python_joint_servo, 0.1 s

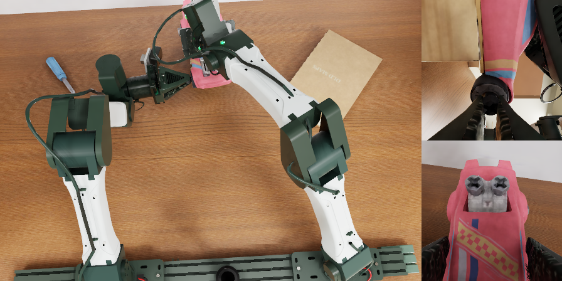R joints 30 134 117 -30 15 16, 557 22 148, 71 9 -70, 14 -99 1, 82. L joints 0 138 70 55 82 -77, 462 80 98, 14 -99 -3, -3 -3 100, 18. Camera 16 28 886, 33 -1 -94, -5 -100 -1
right.servo_j([0.515, 2.344, 2.043, -0.522, 0.267, 0.273])
right.gripper.move(0.082)
left.servo_j([-0.006, 2.405, 1.227, 0.968, 1.423, -1.337])
left.gripper.move(0.018)

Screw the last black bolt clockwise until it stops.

right.servo_j([0.517, 2.358, 2.041, -0.527, 0.264, 0.282])
right.gripper.move(0.073)
left.servo_j([-0.005, 2.411, 1.220, 1.012, 1.416, -0.704])
left.gripper.move(0.014)
